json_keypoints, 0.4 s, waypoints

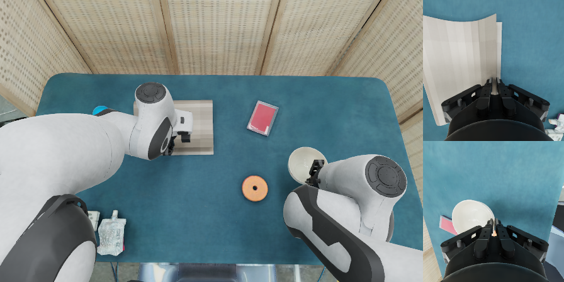R 425 -276 141, 19 2 -98, -98 -9 -19, 6. L 540 168 49, 0 0 -100, -99 -12 0, 10. Camera 227 -3 874, 38 4 -92, 10 -100 0
{"right": {"points": [402.4, -277.5, 258.7, 437.5, -274.5, 143.3, 412.5, -276.7, 138.5]}, "left": {"points": [540.9, 167.4, 168.6, 525.5, 166.2, 48.7, 555.5, 169.7, 48.6]}}

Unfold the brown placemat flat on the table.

{"right": {"points": [402.5, -277.7, 254.7, 434.4, -274.8, 138.6, 414.8, -276.3, 134.9]}, "left": {"points": [537.9, 167.2, 213.2, 527.5, 166.2, 93.2, 547.9, 168.6, 93.2]}}
